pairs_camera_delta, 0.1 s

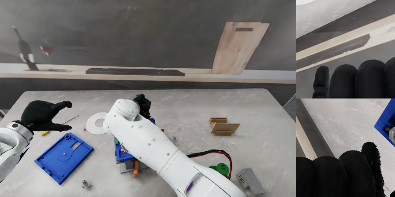R -4 85 714, 33 71 62, -13 68 -72, 30, tips 0 -129 185, 11 -163 189, 2 -129 114, 45 -151 89, 21 -128 75. L -325 75 618, 36 35 87, -16 -89 42, 69, tips -52 114 210, -45 193 197, -16 130 115, -2 131 104, 11 127 97. Camera 711, 1 -72 -70

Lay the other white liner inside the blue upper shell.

R: position x=-1 y=-9 z=-4 rotation rx=+0.6 ry=-0.3 rz=+0.1 grip=+3 thumb thumb_x=+0 thumb_y=+0 thumb_z=+0 index index_x=+0 index_y=+0 index_z=+0 | L: position x=+0 y=+0 z=+0 rotation rx=+0.1 ry=+0.0 rz=-0.1 grip=+1 thumb thumb_x=+1 thumb_y=+0 thumb_z=+0 index index_x=+0 index_y=+0 index_z=+0 little little_x=+0 little_y=+0 little_z=+0
